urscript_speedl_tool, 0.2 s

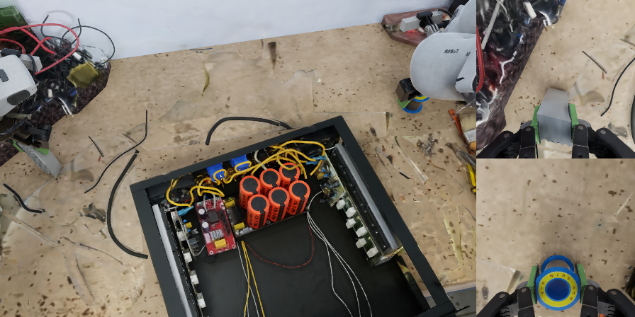R 371 747 566, -7 98 19, 94 0 35, 49. L -370 684 410, 3 98 21, 99 1 -17, 35. Camera 771, 0 87 49, 100 0 0

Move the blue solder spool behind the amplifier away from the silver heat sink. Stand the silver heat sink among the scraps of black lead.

speedl(in_tool([0.001, 0.000, -0.003, 0.00, 0.00, 0.00]), a=5) # right
rq_move(229) # right
speedl(in_tool([-0.002, -0.003, 0.000, 0.00, 0.00, 0.00]), a=5) # left
rq_move(255) # left
